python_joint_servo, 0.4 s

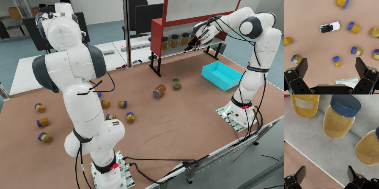R joints 21 10 -19 -123 69 168 -99, 695 -521 267, 66 20 -72, 53 -80 26, 88. L joints 0 -2 -2 -101 4 97 10, 540 516 419, -5 7 -100, -24 -97 -6, 88. Camera -399 491 950, 66 -31 -69, -42 -91 1
right.servo_j([0.366, 0.173, -0.329, -2.145, 1.197, 2.933, -1.736])
right.gripper.move(0.088)
left.servo_j([-0.002, -0.032, -0.034, -1.766, 0.071, 1.686, 0.176])
left.gripper.move(0.088)

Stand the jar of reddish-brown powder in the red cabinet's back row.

right.servo_j([0.575, 0.111, -0.347, -2.310, 0.494, 2.862, -1.323])
